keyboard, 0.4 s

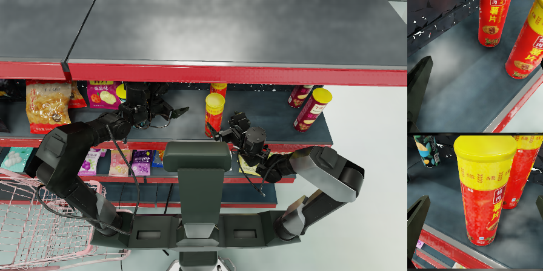R 85 648 464, -45 15 88, 89 1 46, 106. L -90 617 525, 63 39 67, 73 1 -68, 105. Camera 828, 2 85 52, 100 -2 0

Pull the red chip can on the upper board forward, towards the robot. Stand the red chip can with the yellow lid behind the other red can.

R> d8 r14 s15
